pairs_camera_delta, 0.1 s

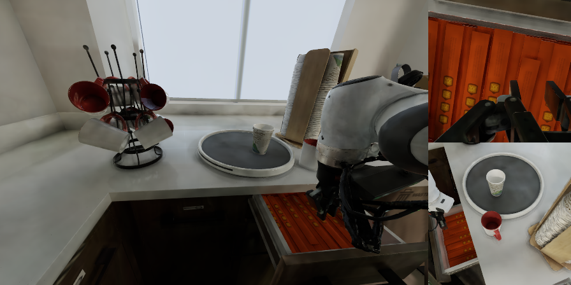R 316 199 393, 12 92 36, -96 20 -18, 32. Camera 326, 3 -91 -41

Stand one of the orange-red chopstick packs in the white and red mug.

position x=-6 y=+41 z=+57 rotation rx=-2.4 ry=+5.7 rz=+9.6 grip=+4
